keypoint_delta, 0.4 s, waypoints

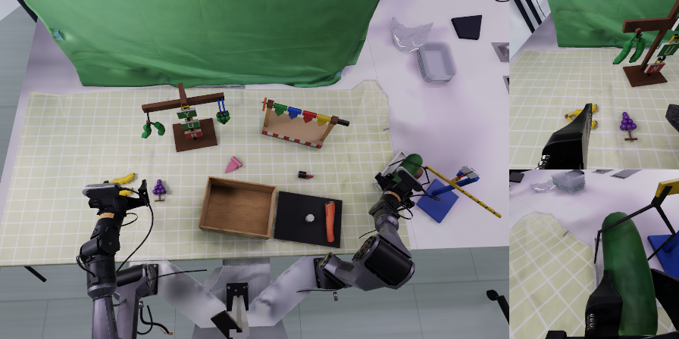R 541 955 273, 57 57 60, 71 2 -70, 51. L -319 853 220, -3 57 82, 100 0 4, 97. Camera 1045, 5 95 30, 100 -6 0

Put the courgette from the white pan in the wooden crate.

R417483421498503496487503514 L500500500505500500496500500
